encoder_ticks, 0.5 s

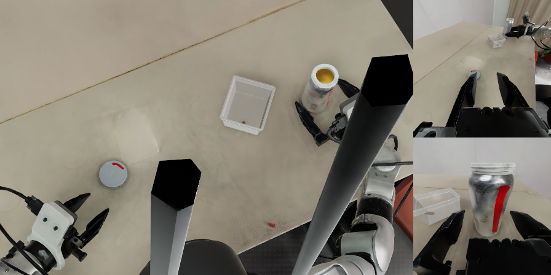R joints -17 -36 -18 54 31 -23 49, 338 -340 41, 97 19 -13, 19 -98 -2, 85. L joints -8 40 12 -35 -24 48 -56, 266 98 118, 48 -79 -38, -85 -53 1, 36. Camera -20 19 1078, 32 -12 -94, -36 -93 0
1858,1639,1847,2659,2396,1787,2602,85,1954,2499,2187,1650,1772,2597,1411,36

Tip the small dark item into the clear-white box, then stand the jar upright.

1897,1637,1851,2600,2407,1803,2590,86,1955,2501,2190,1650,1769,2592,1409,36
